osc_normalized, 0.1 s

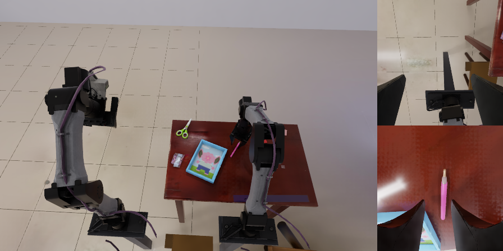R 380 -237 23, 3 0 -100, -51 -86 -2, 34. L 271 301 320, 48 1 -88, -2 -100 -2, 87. Camera -169 -35 974, 56 3 -83, 5 -100 -1

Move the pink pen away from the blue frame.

[-0.003, 0.002, 0.002, 0.000, 0.000, 0.000, 0.21, 0.000, 0.000, 0.000, 0.000, 0.000, 0.000, -1.00]
